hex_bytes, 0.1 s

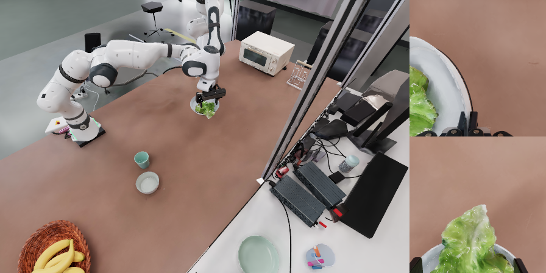R 27 818 872, -1 100 0, -95 -1 -32, 89. L -2 886 1047, 1 84 -54, -3 54 84, 4. Camera 1036, 0 79 62, 100 0 0

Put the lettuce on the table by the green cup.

8367F58A180080080001D800800800800800800FFC
